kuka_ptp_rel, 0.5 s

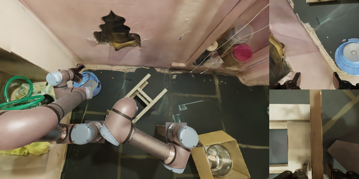R joints 154 -23 115 -183 -87 20, 82 186 321, -3 4 -100, -70 72 5, 40. L joints 92 -84 144 -183 -96 -52, 462 434 726, 55 -8 -83, -66 58 -48, 67. Camera 72 -2 1626, 26 1 -97, 2 -100 -1

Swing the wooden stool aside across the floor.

R: PTP_REL {A1 -2.02, A2 0.73, A3 -7.00, A4 6.41, A5 0.79, A6 -3.12}
R: GRIP(39.8)
L: GRIP(67.6)
